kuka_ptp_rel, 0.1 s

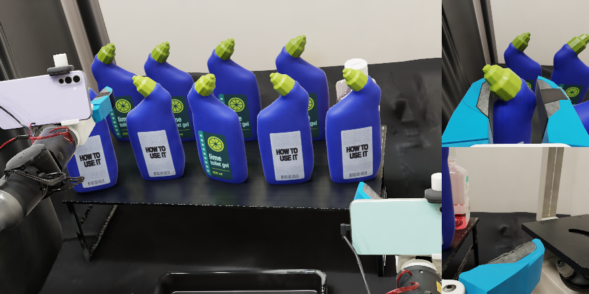R joints -1 91 -33 5 -54 134, 508 -304 236, 99 -13 0, -13 -99 -3, 141. L joints -5 107 -96 73 13 63, 675 249 346, 98 9 -17, 8 -100 -3, 56. Camera -268 -199 883, 80 19 -57, 12 -98 -16

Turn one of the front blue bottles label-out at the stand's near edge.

L: PTP_REL {A1 -3.25, A2 3.55, A3 -4.61, A4 2.24, A5 8.76, A6 -2.24}
L: GRIP(16.3)
